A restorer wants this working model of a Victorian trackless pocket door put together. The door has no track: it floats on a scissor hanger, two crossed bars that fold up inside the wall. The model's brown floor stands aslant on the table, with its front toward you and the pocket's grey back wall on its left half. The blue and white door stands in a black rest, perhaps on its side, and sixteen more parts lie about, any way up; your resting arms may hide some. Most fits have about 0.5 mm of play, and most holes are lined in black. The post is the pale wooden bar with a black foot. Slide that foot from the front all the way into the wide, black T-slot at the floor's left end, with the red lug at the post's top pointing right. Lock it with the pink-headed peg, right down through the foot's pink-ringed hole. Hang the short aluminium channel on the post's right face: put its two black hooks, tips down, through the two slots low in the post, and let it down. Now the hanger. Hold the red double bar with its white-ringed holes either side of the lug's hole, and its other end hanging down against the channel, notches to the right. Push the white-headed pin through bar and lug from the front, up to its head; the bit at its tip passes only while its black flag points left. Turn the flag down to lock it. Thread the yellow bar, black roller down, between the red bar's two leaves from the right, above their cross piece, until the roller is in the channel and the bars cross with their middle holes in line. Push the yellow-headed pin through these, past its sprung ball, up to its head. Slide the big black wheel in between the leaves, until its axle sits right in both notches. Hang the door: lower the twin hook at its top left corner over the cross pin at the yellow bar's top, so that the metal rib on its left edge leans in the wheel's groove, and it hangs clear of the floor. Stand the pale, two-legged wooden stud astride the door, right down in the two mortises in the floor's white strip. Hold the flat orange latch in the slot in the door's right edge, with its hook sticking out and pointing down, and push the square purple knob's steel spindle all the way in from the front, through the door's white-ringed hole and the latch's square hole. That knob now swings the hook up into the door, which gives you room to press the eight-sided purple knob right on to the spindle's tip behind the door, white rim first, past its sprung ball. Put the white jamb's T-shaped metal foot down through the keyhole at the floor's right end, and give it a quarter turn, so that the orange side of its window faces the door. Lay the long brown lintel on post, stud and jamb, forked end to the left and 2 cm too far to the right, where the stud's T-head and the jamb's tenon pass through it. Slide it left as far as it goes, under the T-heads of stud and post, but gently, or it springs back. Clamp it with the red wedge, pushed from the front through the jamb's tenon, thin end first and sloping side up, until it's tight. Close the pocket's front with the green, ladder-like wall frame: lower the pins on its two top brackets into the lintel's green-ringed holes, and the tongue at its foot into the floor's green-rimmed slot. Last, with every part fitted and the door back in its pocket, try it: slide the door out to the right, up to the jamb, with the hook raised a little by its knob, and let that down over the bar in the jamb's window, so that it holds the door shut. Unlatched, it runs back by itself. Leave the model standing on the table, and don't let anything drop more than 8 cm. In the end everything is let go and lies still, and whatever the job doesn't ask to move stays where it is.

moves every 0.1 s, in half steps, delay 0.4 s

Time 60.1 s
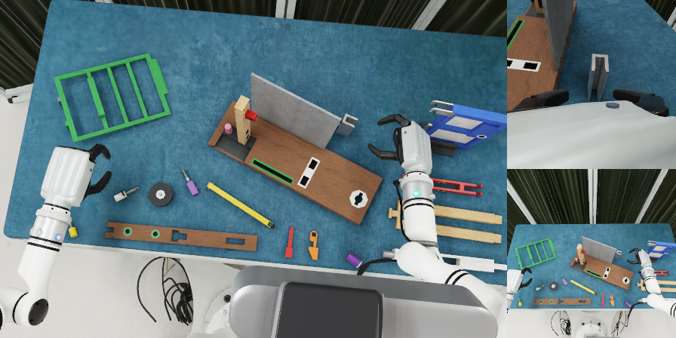C578 R566755328425553539542494590045e601685229 L422736304545581538508455589024e382666227

L470486483507498505500
L476488487
L481490490504500502500
L485494492504500504500
L487496491
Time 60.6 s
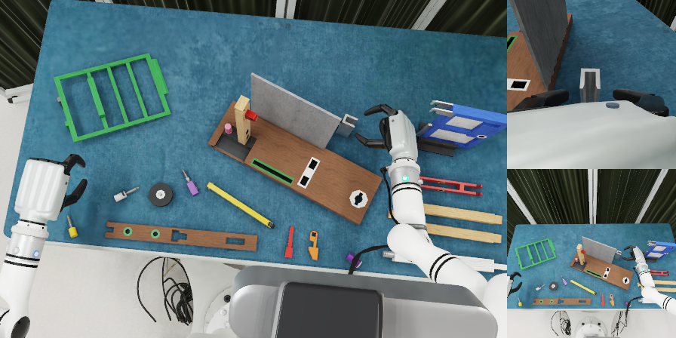C578 R562756332422550538543499590045e597687233 L413732299541580544508449585024e380665222

L489496491504498502500
L487494491
L489494491
L493496495
L496500498
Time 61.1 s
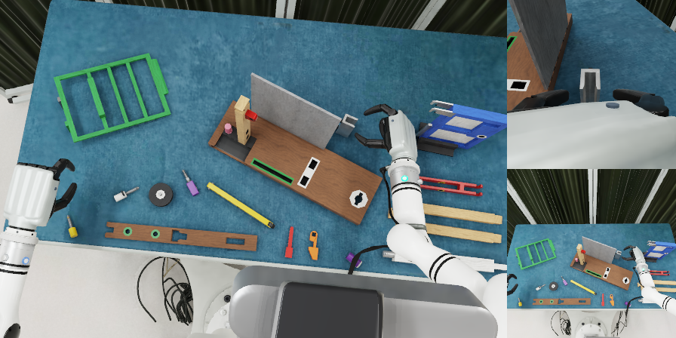C578 R562756332422550538543499590045e596687233 L409730297539579547509446584024e379664220

hold
hold
hold
hold
R490506503
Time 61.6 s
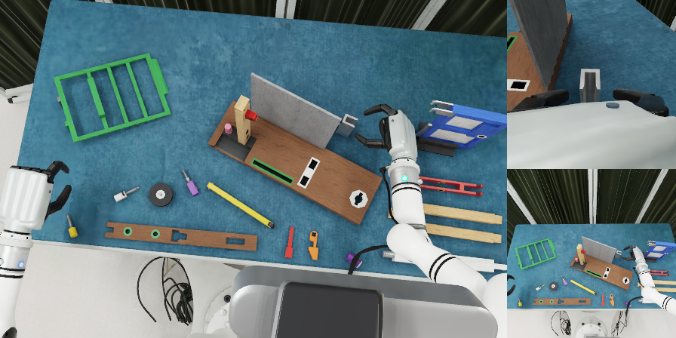C578 R562756332422550538543499590045e596687234 L408729296538579548508445583024e379664219

R483512508
R479512509
R486508504
R488506503
R491506505
R487508506
R490506503
R492504503500500502487
